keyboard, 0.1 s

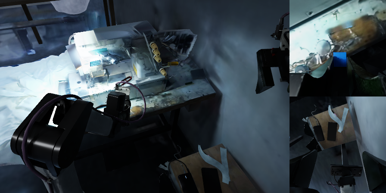R 373 358 389, 0 87 49, 100 -2 2, 87. L -96 643 509, 8 58 81, 99 2 -12, 24. Camera 664, 0 71 70, 100 0 0

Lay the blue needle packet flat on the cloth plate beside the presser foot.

L> d1 r7 w3 i2 x10
